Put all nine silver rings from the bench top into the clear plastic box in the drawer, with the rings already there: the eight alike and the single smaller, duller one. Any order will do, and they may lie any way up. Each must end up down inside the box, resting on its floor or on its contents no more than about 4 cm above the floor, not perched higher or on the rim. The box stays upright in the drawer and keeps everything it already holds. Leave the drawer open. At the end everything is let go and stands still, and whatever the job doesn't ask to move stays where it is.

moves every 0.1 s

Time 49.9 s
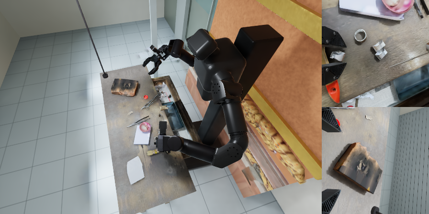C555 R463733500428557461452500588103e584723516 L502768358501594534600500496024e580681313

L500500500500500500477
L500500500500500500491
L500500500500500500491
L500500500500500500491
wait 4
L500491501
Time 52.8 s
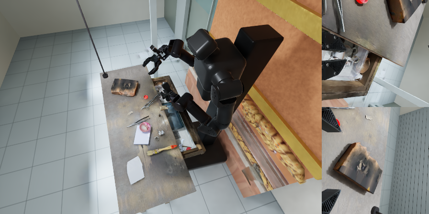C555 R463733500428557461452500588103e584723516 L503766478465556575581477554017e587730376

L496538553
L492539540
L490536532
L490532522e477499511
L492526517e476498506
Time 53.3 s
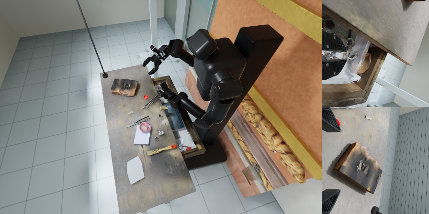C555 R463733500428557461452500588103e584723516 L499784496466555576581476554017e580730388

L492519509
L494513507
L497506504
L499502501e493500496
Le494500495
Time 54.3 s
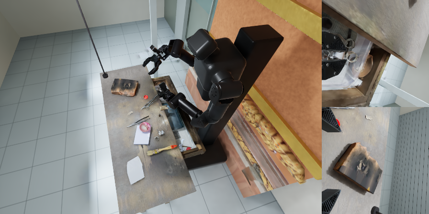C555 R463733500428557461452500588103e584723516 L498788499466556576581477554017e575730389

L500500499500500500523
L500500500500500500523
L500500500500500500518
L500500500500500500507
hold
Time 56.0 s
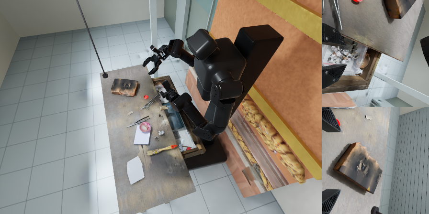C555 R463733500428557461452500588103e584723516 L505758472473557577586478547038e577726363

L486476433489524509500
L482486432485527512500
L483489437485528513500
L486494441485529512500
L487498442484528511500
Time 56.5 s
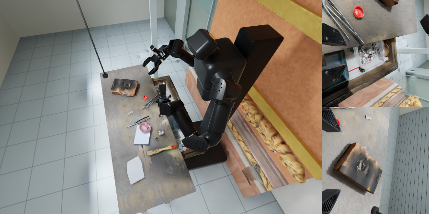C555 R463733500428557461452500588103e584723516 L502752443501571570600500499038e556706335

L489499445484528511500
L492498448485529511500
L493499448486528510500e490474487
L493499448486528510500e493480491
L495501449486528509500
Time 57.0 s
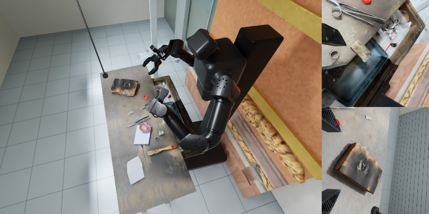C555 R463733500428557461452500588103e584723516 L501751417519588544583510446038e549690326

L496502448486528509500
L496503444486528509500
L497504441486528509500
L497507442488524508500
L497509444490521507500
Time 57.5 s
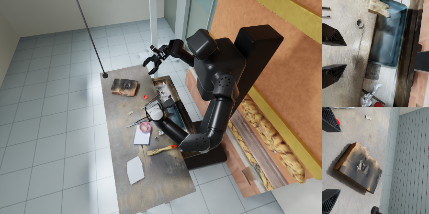C555 R463733500428557461452500588103e584723516 L501754390519597514545504411038e548683323

L498509457493514505500
L499507471495507503500
L500504487498503501500
L500501495
hold
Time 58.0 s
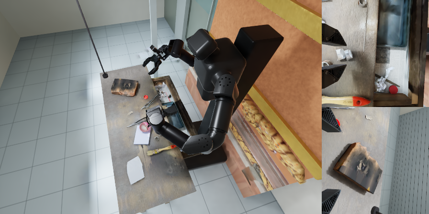C555 R463733500428557461452500588103e584723516 L501756380516598506535500406038e550681321

hold
hold
L501506500501497497507
L503512501502494494507
L505520503504489490506
L507525505506485487500
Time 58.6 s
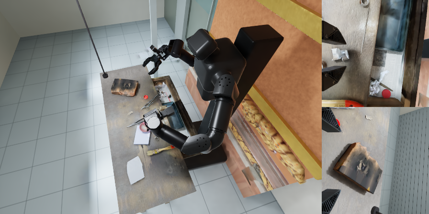C555 R463733500428557461452500588103e584723516 L502761381525596513546501411044e549683322

L506524502504490491500
L505520501501497496500
L503513502
L502509502
L501504501e498497500
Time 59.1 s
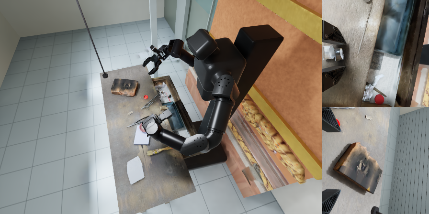C555 R463733500428557461452500588103e584723516 L503768381530594517551500414045e548686324

L501502501e498496499
hold
hold
hold
hold
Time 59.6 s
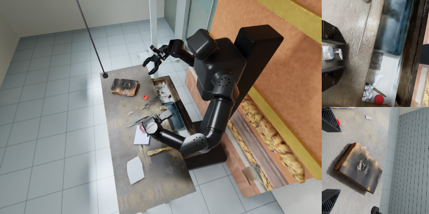C555 R463733500428557461452500588103e584723516 L503768381530594517550500414045e548685324

L500500500500499500462
L500500500500499500462
L501500500500500500471
L501500501500501500481
L500500501500500500481
L500500501500500500481
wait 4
L500492500
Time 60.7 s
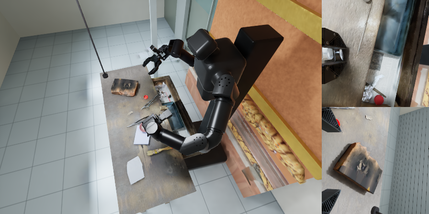C555 R463733500428557461452500588103e584723516 L504768381530594517551500414027e548684324

L500484501
L497469508501500503490
L495458516502500505490
L491459534504500508490
L488464549505499510490
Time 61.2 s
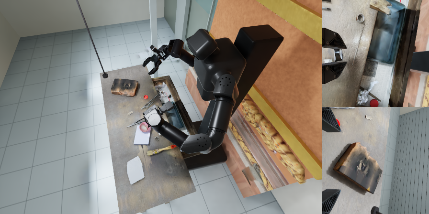C555 R463733500428557461452500588103e584723516 L502753392523595521552506415027e548681322

L486475560506500512490
L483483564506501513490
L485490566507501514490
L486493568508501514490
L491497568507501513490
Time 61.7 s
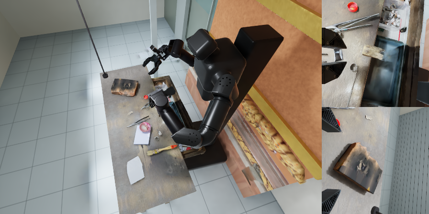C555 R463733500428557461452500588103e584723516 L492746423499595531548528417027e540686331

L494500568507501513490e486528532
L503503570507502513490e490532534
L509505571508501512490
L518509570507502510490
L522513567506502508490
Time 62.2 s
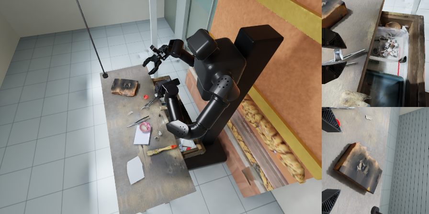C555 R463733500428557461452500588103e584723516 L492748456476588541539547421027e535700348

L526520565505502506490
L526527561503501504490e504531548
L520539553e507527547
L514548548
L501553534
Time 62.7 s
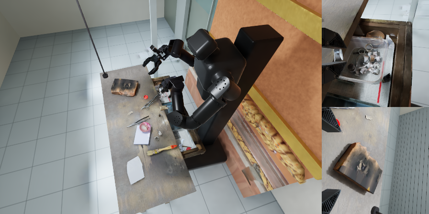C555 R463733500428557461452500588103e584723516 L500765484472585545535553423027e536711370

L495553526
L490548516
L490542513
L489534509
L491528506
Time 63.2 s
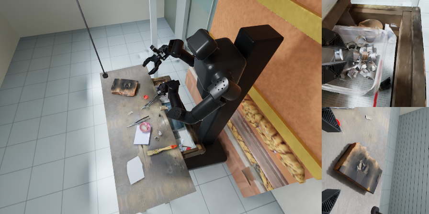C555 R463733500428557461452500588103e584723516 L494786492472585545535553423027e537714381

L493519504e505504511
L496514502e506504508
L498507502
L498502500
hold
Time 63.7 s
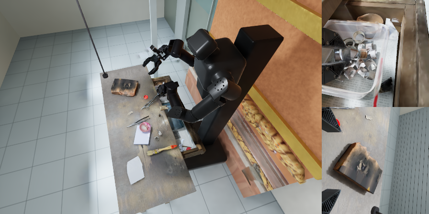C555 R463733500428557461452500588103e584723516 L493790493473585545535552422027e538715384

hold
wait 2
R500500500500500500460 L499501500500500500514
R500500500500500500460 L499501500500500500513
R500500500500500500460 L500500500500500500510
R500500500500500500460
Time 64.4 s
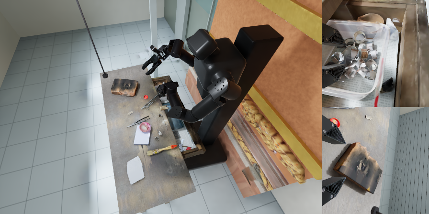C555 R463733500428557461452500588061e584723516 L493791492472585545535552422037e538715384

R500500500500500500476
R500500500500500500486
R500500500500500500495
hold
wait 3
L501493497
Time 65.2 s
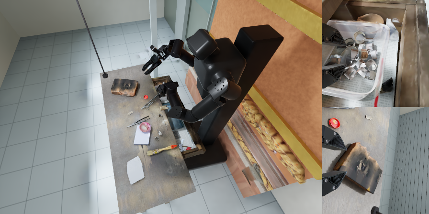C555 R463733500428557461452500588043e584723516 L493790492473585545535552422038e538715383

L503486495
L505470489
L508458484
Re502496510 L508447477
Re503495512 L507443471
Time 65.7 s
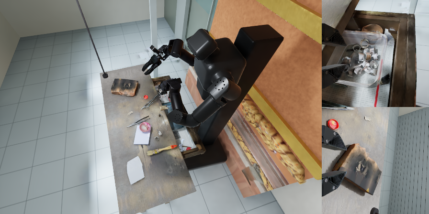C555 R463733499428557461452500588043e584723518 L498771485473586544536552422038e538713372

R501501504 L502446461
L498452453e505490455
L493465442501495498500e512490451
L491473438501492495500
Re502495511 L491483433500490493500
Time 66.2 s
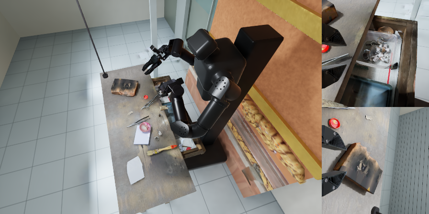C555 R463733499428557461452500588043e585722519 L498752459475586544543551425038e542707350

Re502495512 L489486432501489492500
R501502495502497499500 L491491429501487491500
R501503483502494499500 L493493429500486490500
R503506466506486498500 L498496430500486489500
R504510455509479497500 L499496429501485489500e538480464
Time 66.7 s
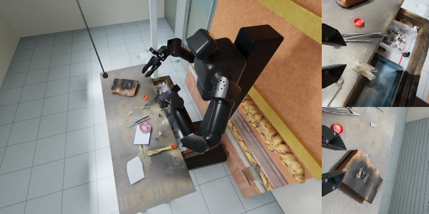C555 R464735492434561456441495581043e581719528 L495747426482589542567542439038e555697328

R504511453511473496500 L501498428501485488500e540478467
R504513456512472495500 L504500429500485488500
R503512460512472496500 L505501428500484488500
R504512461512472496500 L506501428500484488500
R504512464512472496500 L507502426500484488500
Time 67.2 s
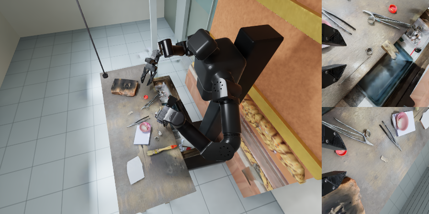C555 R467741471465576445410488541043e556708546 L499746393492591541588527460038e573683314

R503511465512472496500 L508502427500484488500
R502512466512473496500 L509503426499485488500e527468488
R502512466512473496500 L509504427499486489500e522472492
R501514464512473496500 L511506428500487489500
R500514463512473496500 L512507429500488490500
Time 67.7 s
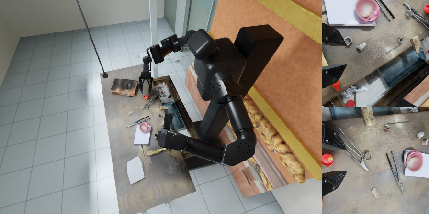C555 R469748454498589455401493491043e526698543 L504746358500591542598509482038e584668309

R501516459511475496500 L509507435500490492500
R501519457510477497500 L508508442499492493500
R502516467506484497500 L505507459499494496500
R501512477503491498500 L503506472500496498500
R500507491501497499500 L503504487
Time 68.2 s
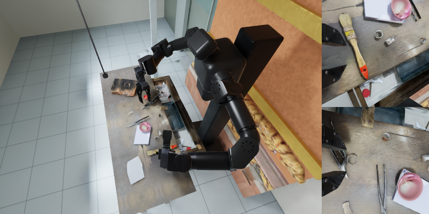C555 R470755438512594469408499461043e510696527 L506749337502591542600501492038e586665308

R502503496 L502503495
hold
hold
R502502499
R502502499
hold
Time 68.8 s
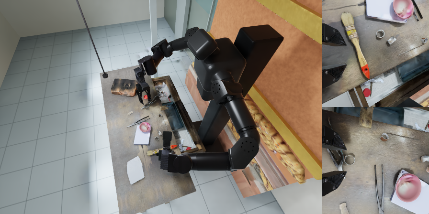C555 R470756438513594469408500460043e509696526 L507749336503591542600501492038e586665308

hold
hold
hold
hold
R501505497
R502511493
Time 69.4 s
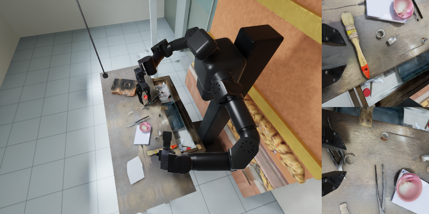C555 R470757437513594469408500461043e509697526 L507749336503591542600500492038e586665308

R505520489
R506525488
R506524491
R505520494
R503513496
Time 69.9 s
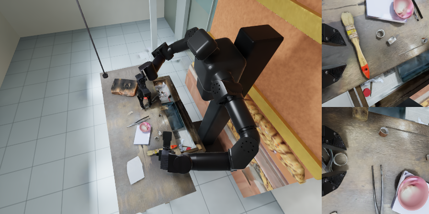C555 R472768433513594469408500461043e511701522 L507749336503591542600500492038e586665308

R502509497
R501504498
hold
hold
hold
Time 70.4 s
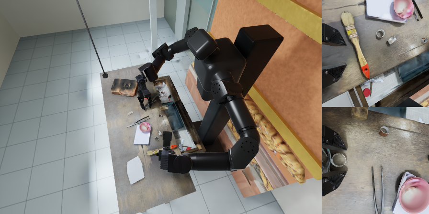C555 R472769433514594469408500461043e511702522 L507749336503591542600500492038e586665308

R500500499500500500464
R500500499500500500464
R500500499500500500473
R500500500500500500479
R500500500500500500479
R500500500500500500479
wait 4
R500492501
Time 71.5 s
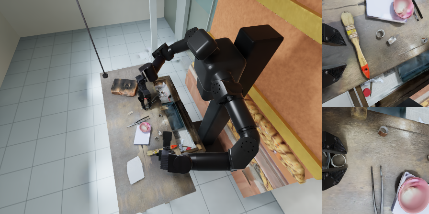C555 R472769433514594469408500461029e511701522 L507749336503591542600500492038e586665308

R500484501
R504472511501499502490
R508463521502498504490
R519473538505495507490
R527486551506493510490
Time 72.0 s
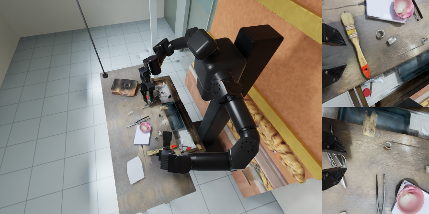C555 R477757444507596474410495456029e514696533 L507749336503591542600500492038e586665308

R536499559509492511490
R537504559510492511490
R539508557509491511490
R538511558510491511490
R539520557510492509490
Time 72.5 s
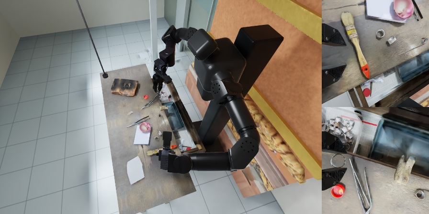C555 R493759473487599489420483442029e529683555 L507749336503591542600500492038e586665308

R538527554508493508490
R529540543507495505490
R522549532505496501490
R510549517503498499490
R503545511
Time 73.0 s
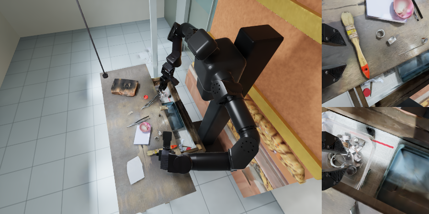C555 R501779488480598496426482435029e539679562 L507749336503591542600500492038e586665308

R499535501
R499529501
R498520499
R499513500
R500506499
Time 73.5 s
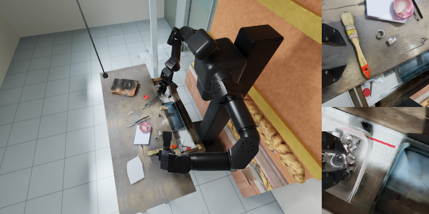C555 R500790489480598497426483435029e539685559 L507749336503591542600500492038e586665308

R501503500
hold
hold
hold
R501500499499500500514
R501500499499500500510
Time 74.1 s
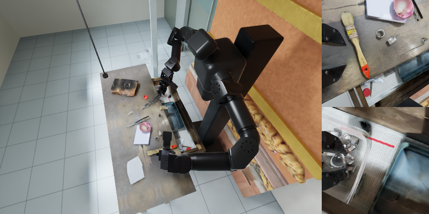C555 R500791488480598496426482435032e539685559 L507749336503591542600500492038e586665308

R500500501500500500508
hold
hold
hold
hold
R501491500
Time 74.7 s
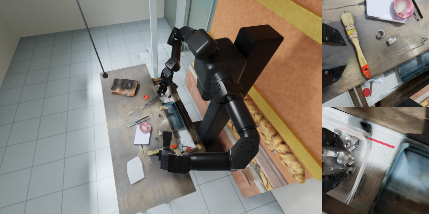C555 R500790489480598496426482435037e539684559 L507749336503591542600500492038e586665308

R502484500
R504467499
R506453497
R503446480496503498500
R500445465493505495500
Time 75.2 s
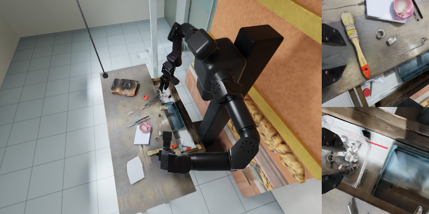C555 R504771484484599495423484438037e538680561 L507749336503591542600500492038e586665308

R492455446489508492500
R488467435485510489500
R485476429483512488500
R483482430483513487500
R485487428483513486500
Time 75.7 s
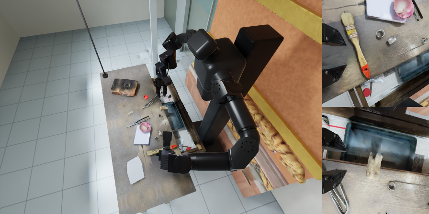C555 R500758452504595470410491458037e529696547 L507749336503591542600500492038e586665308

R485490429484513487500
R489493436487510489500
R490496442490508491500
R493498458494506494500
R496498472496503497500
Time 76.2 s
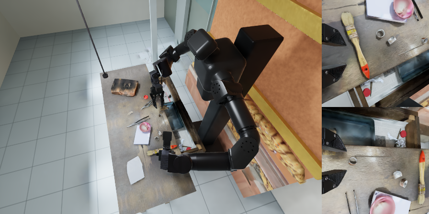C555 R496756425513587453404500472037e524710526 L507749336503591542600500492038e586665308

R498500487
R499500496
hold
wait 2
R502505495
R504511490
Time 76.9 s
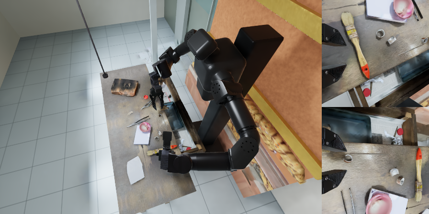C555 R495757422513587452404500473037e524712524 L507749336503591542600500492038e586665308

R507520486
R508525485
R508524489
R506521492
R504515496
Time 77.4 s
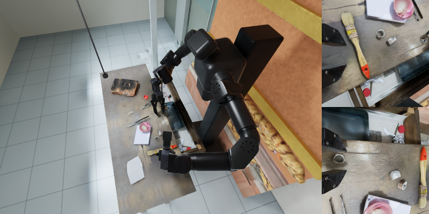C555 R498767417513586452404500473037e526715520 L507749336503591542600500492038e586665308

R503510497
R502505498
R501503499
hold
hold
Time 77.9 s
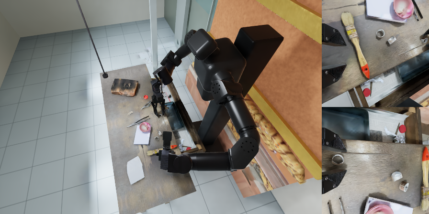C555 R498768416514587452404500473037e527716519 L507749336503591542600500492038e586665308

hold
hold
R501500500500500500469
R501500500500500500469
R501500500500500500477
R500500500500500500486
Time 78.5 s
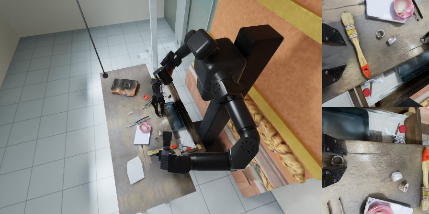C555 R498769416514586452404500473021e527716519 L507749336503591542600500492038e586665308

R500500500500500500486
R500500500500500500486
R500492501
R500484501
R499472512501499500490
R498465524503499500490
R493474544505498501490
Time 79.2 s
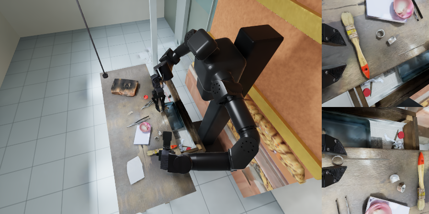C555 R499758423516588455404502471022e524711524 L507749336503591542600500492038e586665308

R490485559506497501490
R487495568509497501490
R487498567509497501490
R488500567510496500490
R490501569511496500490
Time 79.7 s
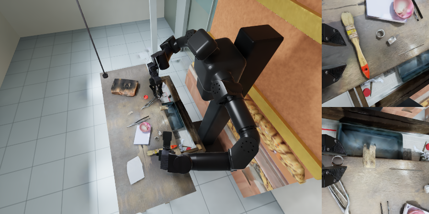C555 R495756455518594470407506464022e527697544 L507749336503591542600500492038e586665308

R495502569511496500490
R500503569511496500490
R507506568511496499490
R511507567510496499490
R515515564509496500490
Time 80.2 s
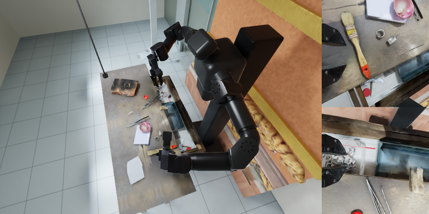C555 R497759488520597488410513458022e535680560 L507749336503591542600500492038e586665308

R517522563509497500490
R518535549508497498490
R513544535507498498490
R511546516503499498490
R508543505
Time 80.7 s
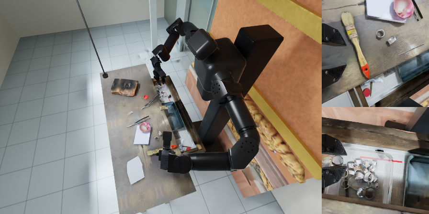C555 R502777506520598499412518456022e541675563 L507749336503591542600500492038e586665308

R505536500
R504529499
R502520499
R501514499
R500506500
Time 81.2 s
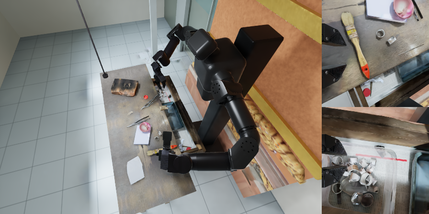C555 R503789506521598498412518456021e541683561 L507749336503591542600500492038e586665308

hold
hold
hold
R500500500500500500518
R500500500500500500518
